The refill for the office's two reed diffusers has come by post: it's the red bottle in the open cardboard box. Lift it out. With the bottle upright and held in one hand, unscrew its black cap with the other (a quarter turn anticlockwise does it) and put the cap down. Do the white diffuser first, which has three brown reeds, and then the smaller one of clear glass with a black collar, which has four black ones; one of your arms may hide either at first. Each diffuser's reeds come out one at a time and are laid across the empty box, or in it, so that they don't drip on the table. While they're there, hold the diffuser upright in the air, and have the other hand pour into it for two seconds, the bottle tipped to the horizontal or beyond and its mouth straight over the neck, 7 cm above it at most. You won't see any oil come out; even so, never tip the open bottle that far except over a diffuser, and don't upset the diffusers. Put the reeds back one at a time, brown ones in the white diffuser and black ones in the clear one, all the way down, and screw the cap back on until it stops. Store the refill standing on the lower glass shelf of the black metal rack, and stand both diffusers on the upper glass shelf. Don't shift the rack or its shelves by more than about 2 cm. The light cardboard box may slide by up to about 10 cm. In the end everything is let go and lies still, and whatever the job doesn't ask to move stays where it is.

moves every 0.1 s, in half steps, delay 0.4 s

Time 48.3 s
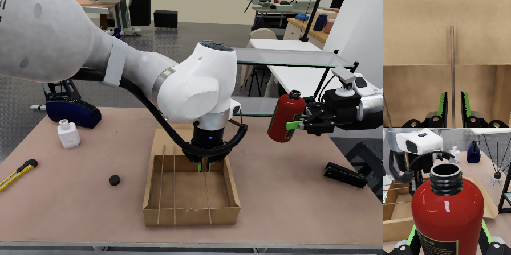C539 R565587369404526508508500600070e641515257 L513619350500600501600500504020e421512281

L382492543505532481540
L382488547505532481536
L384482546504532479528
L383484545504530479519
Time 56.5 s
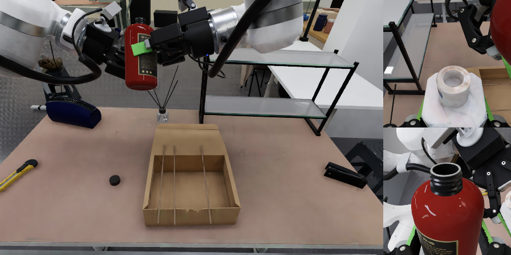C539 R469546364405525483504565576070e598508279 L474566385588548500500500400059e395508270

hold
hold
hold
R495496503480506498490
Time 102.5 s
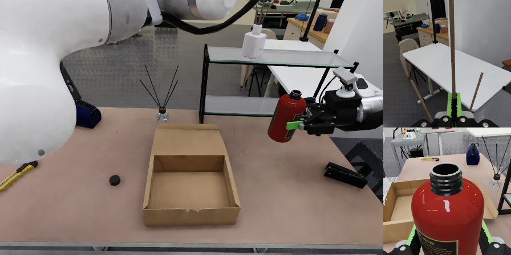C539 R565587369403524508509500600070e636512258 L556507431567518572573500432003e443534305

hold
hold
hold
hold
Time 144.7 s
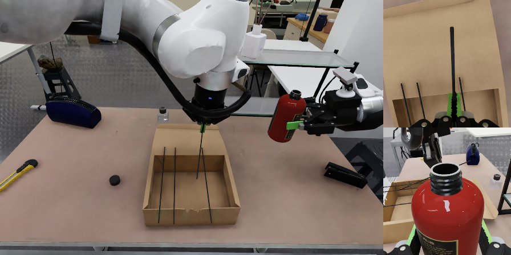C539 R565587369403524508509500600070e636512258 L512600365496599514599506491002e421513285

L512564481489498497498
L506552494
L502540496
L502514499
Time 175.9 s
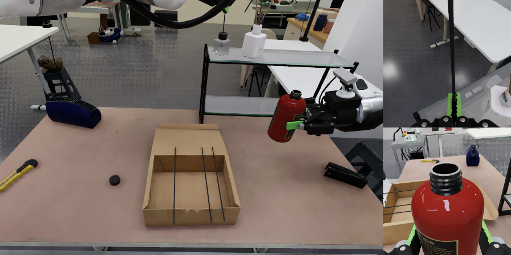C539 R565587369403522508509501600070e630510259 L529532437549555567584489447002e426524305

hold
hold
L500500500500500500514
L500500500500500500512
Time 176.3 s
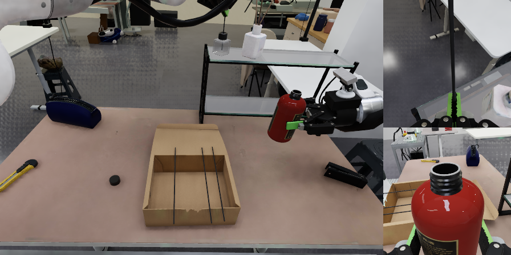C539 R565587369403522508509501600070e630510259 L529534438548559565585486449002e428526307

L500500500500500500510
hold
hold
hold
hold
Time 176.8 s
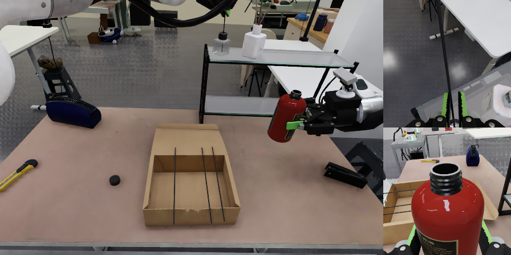C539 R565587369403522508509501600070e630510259 L529534438548559565585486449014e428526307

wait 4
L483496478
L465490456
L439492418497498502500
L427498397493498504500
L436536389481494507506
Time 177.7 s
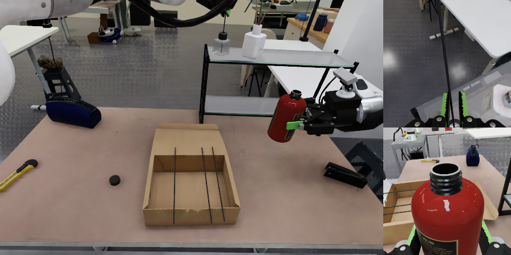C539 R565587369403522508509501600070e630510259 L529534438548559565585486449014e427525305

L449568396469490511506
L466596409458488515505
L472598415456488516500
L472598415456486516500
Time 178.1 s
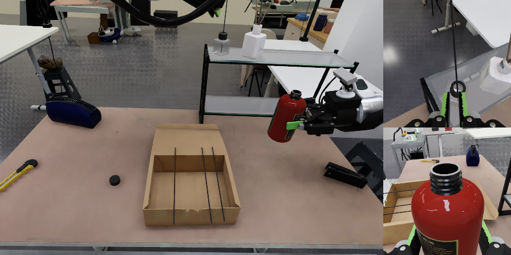C539 R565587369403522508509501600070e630510259 L517533422546563563586486451015e418515291

L472598412458486515500
L472598412456486516500
L472596415455486514500
L474596416456486516500
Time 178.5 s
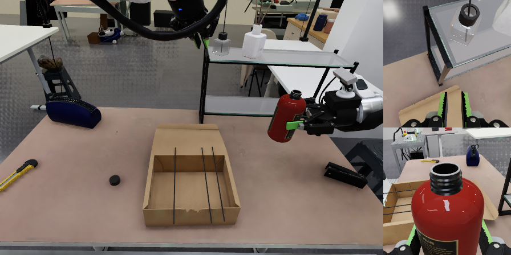C539 R565587369403522508509501600070e630510259 L509552402533583545592482464021e414510281

L474598416456488516500
L473598414456488516500
L473596417455486514500
L475590420458486515500
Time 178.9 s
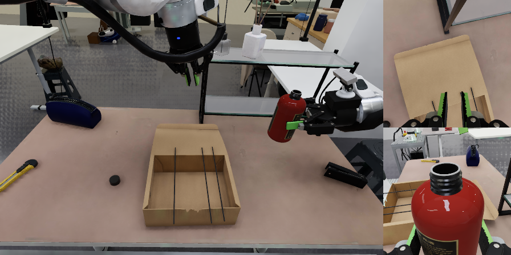C539 R565587369403522508509501600070e630510259 L503573384520596518597484480021e413510279

L476586426460488514500
L481570439468490512500
L483558450474492511500
L489536465483494507500
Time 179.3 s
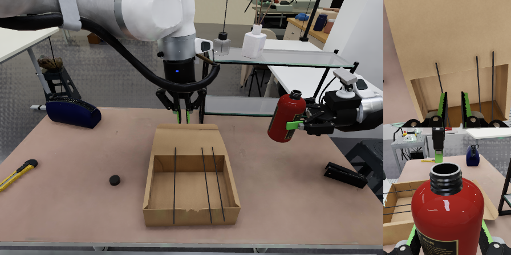C539 R565587369403522508509501600070e630510259 L497594365508599487599491494021e415511283

L492524474489496504500
L497510490
L498504497
hold
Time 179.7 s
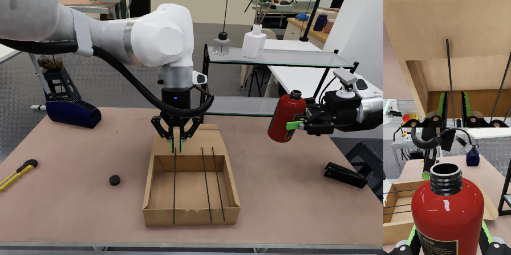C539 R565587369403522508509501600070e630510259 L493608353502594465600498502021e417513287

hold
hold
L501508481
L501516462
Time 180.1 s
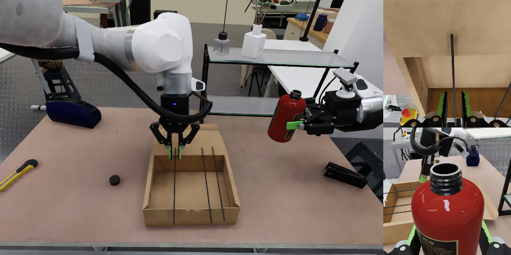C539 R565587369403522508509501600070e630510259 L492610351502593462600499503021e417513288

L502526439
L501528430
L500534444
L500536463
L499532487
L500526496
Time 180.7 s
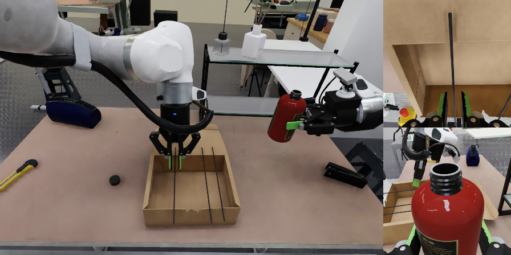C539 R565587369403522508509501600070e630510259 L492614342501592462600500503021e416512284

L503514501500500500480
L503506501500500500480
L502500499500502500483
L500498500500502500492
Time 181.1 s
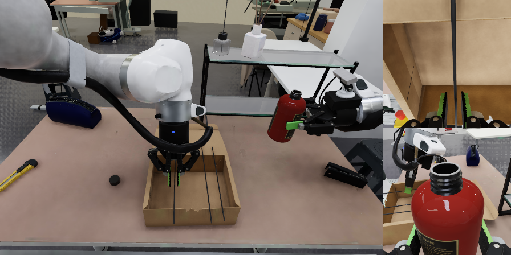C539 R565587369403522508509501600070e630510259 L492621335502593462600500503021e416511280

hold
hold
hold
hold
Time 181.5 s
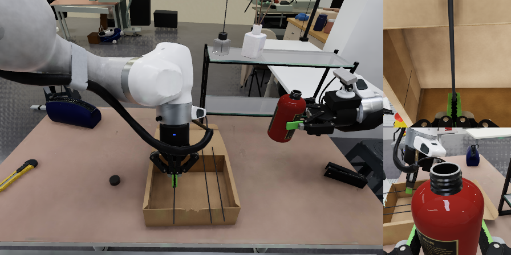C539 R565587369403522508509501600070e630510259 L492622335502593462600499503002e416511281

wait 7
L500474500
L500446500
L504404511510502497498
L507384524518506494498
L513380543533512490498
L519388556543518487498
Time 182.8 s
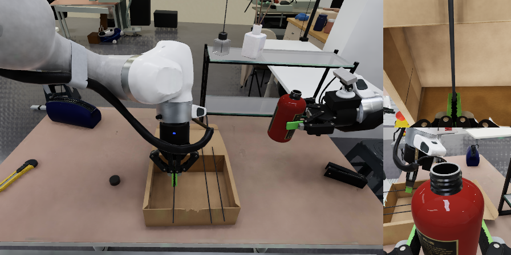C539 R565587369403522508509501600070e630510259 L492619335501593462600500502002e415511280

L524396565548518484498
L523398563547518482498
L523396568549520481498
L522396566550520483498
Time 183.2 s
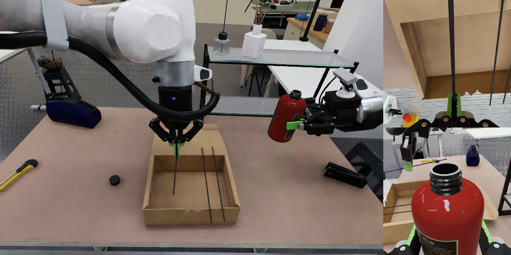C539 R565587369403522508509501600070e630510259 L495595343505598479600494495002e411509271

L519396565550518483498
L522396566547518482498
L520396567549518481498
L522396566550520483498
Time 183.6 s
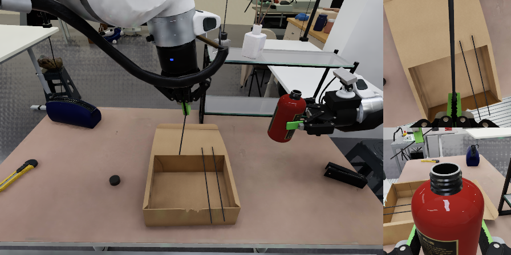C539 R565587369403522508509501600070e630510259 L500572357518598514596486476002e406508261

L522394566550520483498
L522394566547518482498
L523398563546518483498
L524404558544518484498
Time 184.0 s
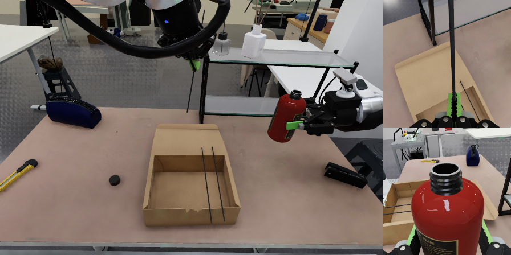C539 R565587369403522508509501600070e630510259 L505549371533584544590486458002e403508256

L521422548536514486498
L514436540528512488498
L512458525518510492498
L508466518514508492498
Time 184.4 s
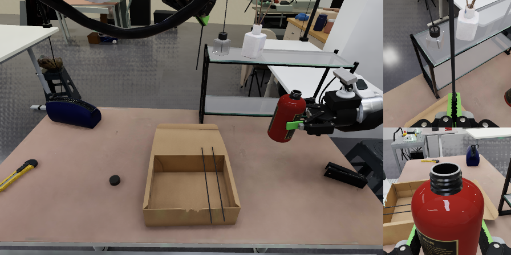C539 R565587369403522508509501600070e630510259 L509527385549560563581494442002e402508257

L504486507507504496498
L503494501
hold
hold
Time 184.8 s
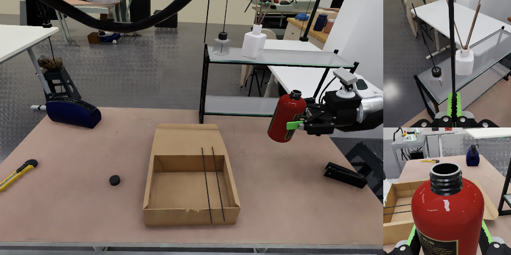C539 R565587369403522508509501600070e630510259 L512515392558543569576500435002e403507261

hold
L512498528499498498498
L524498558
L545498606502494499498
L555498628503494498498
L555494628502494496498
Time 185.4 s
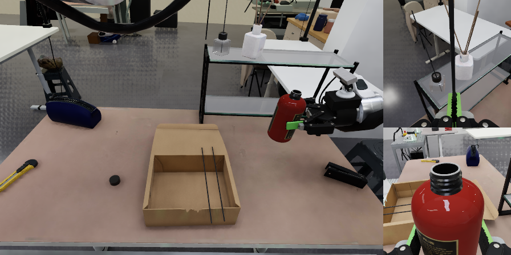C539 R565587369403522508509501600070e630510259 L512514393559541569576500435002e404508264

L550492614502496496498
L538490586502496499498
L529492571
L521502544500496500498
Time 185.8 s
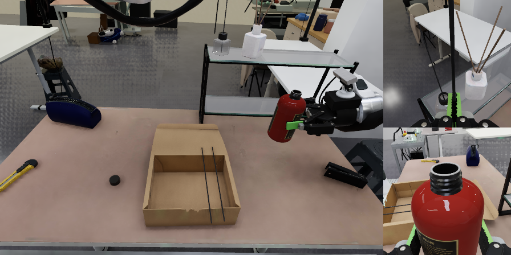C539 R565587369403522508509501600070e630510259 L521514414558540572578500437002e414511280

L512510525
L504518507
L499518503
L498520501
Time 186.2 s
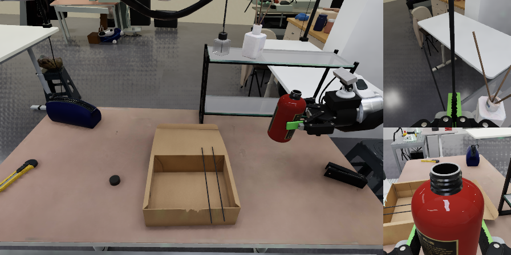C539 R565587369403522508509501600070e630510259 L528514431556539573579500439002e423518296

L499520498
L499516498
L497516499
L497508499
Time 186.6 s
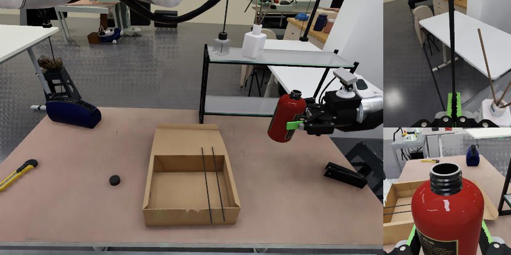C539 R565587369403522508509501600070e630510259 L529518434555539574580500440002e425520299

hold
hold
hold
hold
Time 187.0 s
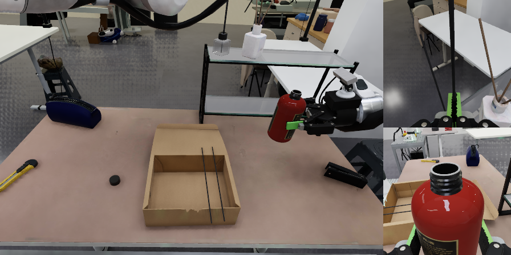C539 R565587369403522508509501600070e630510259 L529521434555539574580500440002e425520299

L503512501499502503498
L507526500500504507498
L513534502497506515498
L518532503496508521498
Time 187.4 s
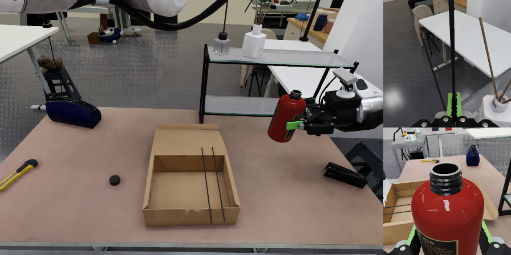C539 R565587369403522508509501600070e630510259 L529521433555538574580500440002e425520298

L518526503495510524498
L518528503495512524498
L514528504494510522498
L509522504494508517498
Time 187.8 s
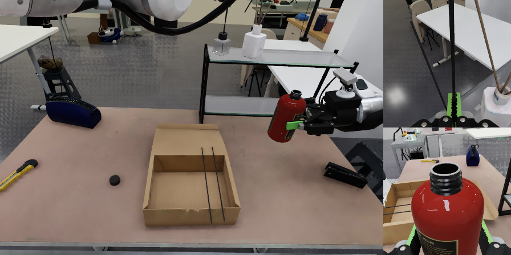C539 R565587369403522508509501600070e630510259 L530527433554544572578505438002e425521300

L505508501498504508498
L504502502
hold
hold
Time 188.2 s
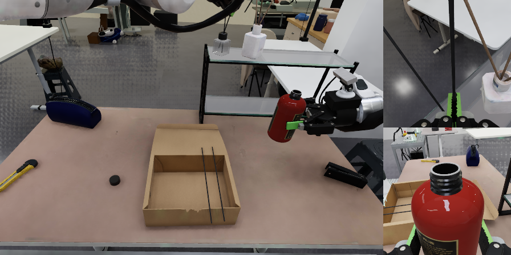C539 R565587369403522508509501600070e630510259 L533533434551555566572515432002e428524303

hold
hold
L502500499500502500514
L502500499500500500512
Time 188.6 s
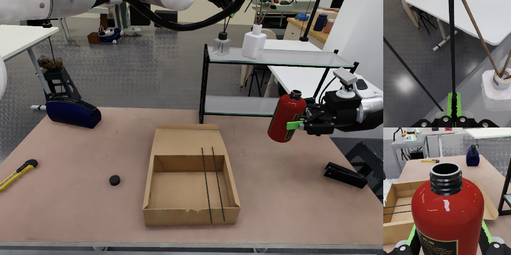C539 R565587369403522508509501600070e630510259 L533534434551557565571516431002e429525304

L500500500500500500510
hold
hold
hold
hold
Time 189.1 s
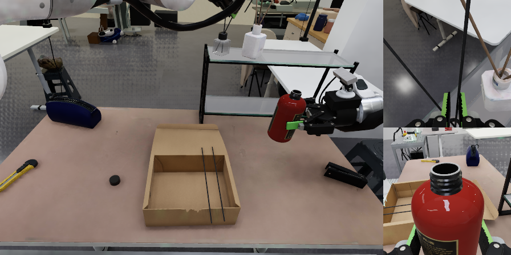C539 R565587369403522508509501600070e630510259 L534534434551556565570516431014e429525304

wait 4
L482494476
L463490452
L436494410494498501506
L425506386489494504506
L444552382472484507500
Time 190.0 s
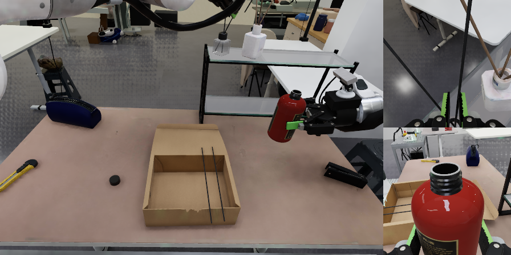C539 R565587369403522508509501600070e630510259 L533533434551556565570517431014e428523302

L465590391458474511500
L487612406449470516500
L491610413449470516500
L488608412447470517500
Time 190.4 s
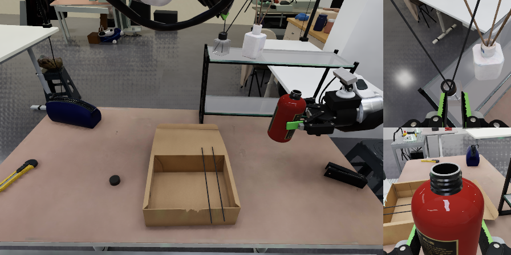C539 R565587369403522508509501600070e630510259 L522533416547562563573513433021e419514288

L491610413448470514500
L495610411446470515500
L492608410446470515500
L495606411446470515500
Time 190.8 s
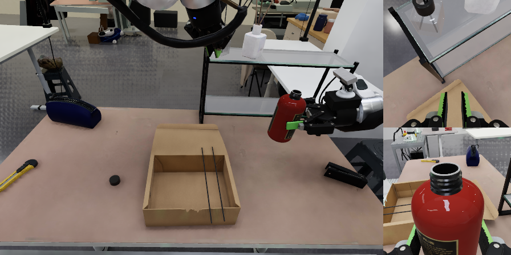C539 R565587369403522508509501600070e630510259 L518556396528585544585499448021e417511282

L495606411448470514500
L494602413450470513500
L495598415451472512500
L494582430459476510500
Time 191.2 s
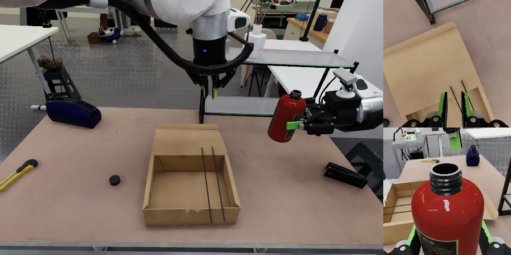C539 R565587369403522508509501600070e630510259 L515580377511599512595493470021e421514287

L496568440466480508500
L497542458475486505500
L499528470483492503500
L499510487492496502500
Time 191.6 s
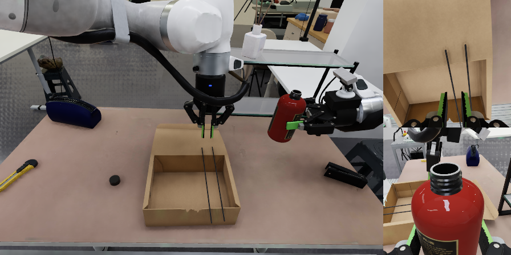C539 R565587369403522508509501600070e630510259 L514601359502597478600496493021e426518293

L498500492
L501496497
hold
hold
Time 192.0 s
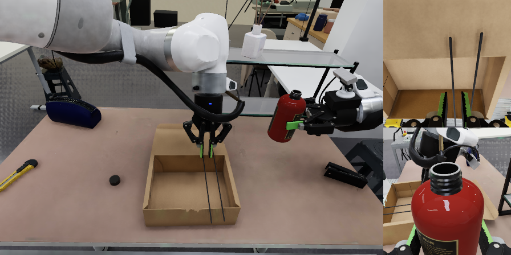C539 R565587369403522508509501600070e630510259 L513611352501593463600500503021e428520297

hold
hold
hold
L500508479
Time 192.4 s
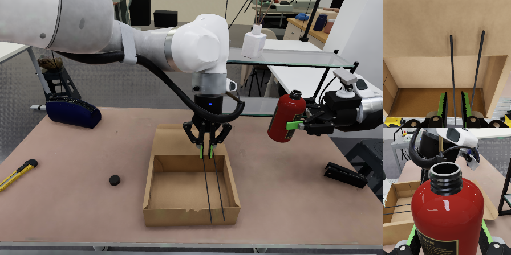C539 R565587369403522508509501600070e630510259 L514610352501593462600500503021e428520297

L499516459
L501526437
L502530432
L501534446
L501538462
L499532487
